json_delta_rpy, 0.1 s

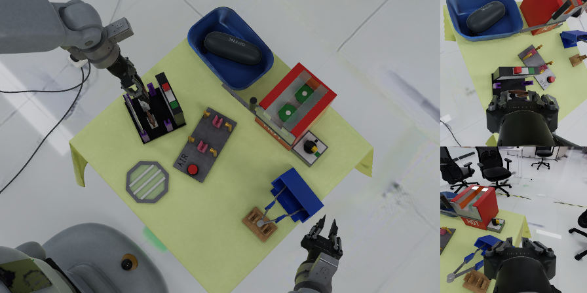R 619 -336 192, 70 25 -67, 34 -94 -1, 22. L 524 223 135, 12 -42 -90, -37 -86 36, 49. Camera 361 -228 1448, 15 16 -98, 72 -69 0

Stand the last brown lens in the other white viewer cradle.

{"right": {"grip": 0.22}, "left": {"position": {"x": -1.4, "y": 2.3, "z": -2.3}, "rotation": {"roll": -0.2, "pitch": 0.2, "yaw": 0.6}, "grip": 0.38}}
